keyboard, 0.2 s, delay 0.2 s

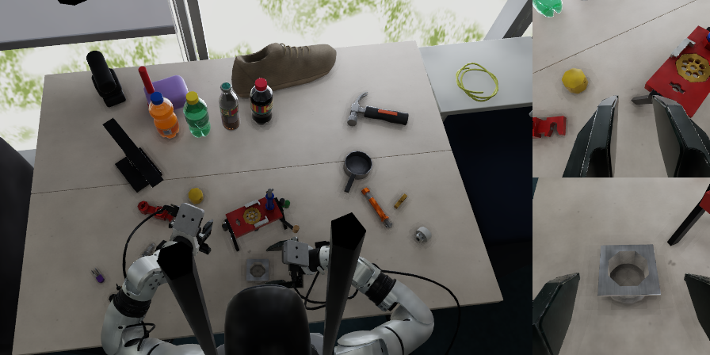R 2 987 255, -87 49 1, 2 1 100, 75. L -146 907 339, 32 58 75, 92 0 -39, 24. Camera 1047, -1 90 44, 100 1 0

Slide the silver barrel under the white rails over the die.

-
